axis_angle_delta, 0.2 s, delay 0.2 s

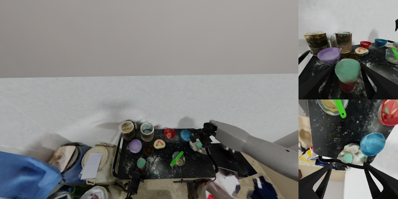R 484 -335 161, 1 0 -100, 97 25 1, 84. L 351 116 93, 96 -28 -7, -28 -96 1, 65. Base. Camera 157 59 897, 74 0 -67, 0 -100 0

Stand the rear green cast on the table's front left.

right position: 1.1 -4.2 -1.4; rotation: -0.02 -0.01 -1.00 11.9; gripper: 8.9
left position: -0.4 -0.5 -1.6; rotation: -0.34 0.93 0.11 0.4; gripper: 2.5
base: 0.0 0.0 0.0
